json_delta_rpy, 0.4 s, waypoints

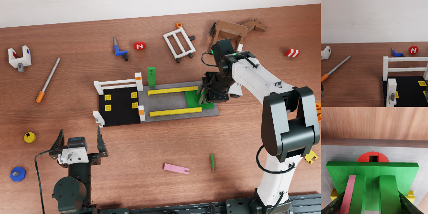R 383 -138 39, 0 26 -97, -100 -4 -1, 42. L 243 260 187, 99 3 -10, 3 -100 -4, 96. Camera 49 61 910, 33 -4 -94, -8 -100 1

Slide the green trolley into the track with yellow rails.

{"right": {"position": {"x": 0.6, "y": 24.4, "z": 0.0}, "rotation": {"roll": 0.5, "pitch": 0.5, "yaw": 0.7}, "grip": 0.30}, "left": {"position": {"x": 0.0, "y": 0.0, "z": 0.1}, "rotation": {"roll": 0.0, "pitch": -0.1, "yaw": 0.0}}}
